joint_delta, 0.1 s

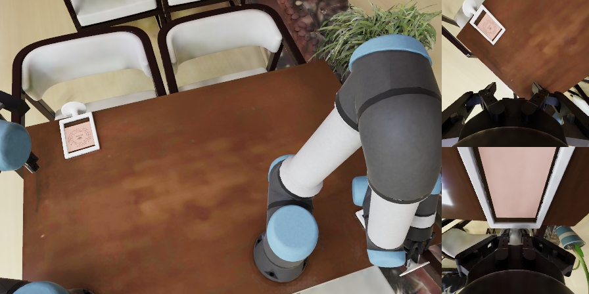R joints -294 -78 150 -177 -115 -122, -121 -635 20, -48 -4 -88, 8 -100 0, 23. L joints -205 -117 116 -88 -91 18, 321 285 303, -2 0 -100, -68 -74 2, 85. Camera -188 -54 976, 51 -16 -84, -29 -96 0

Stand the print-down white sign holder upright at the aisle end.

R500473496532500500477
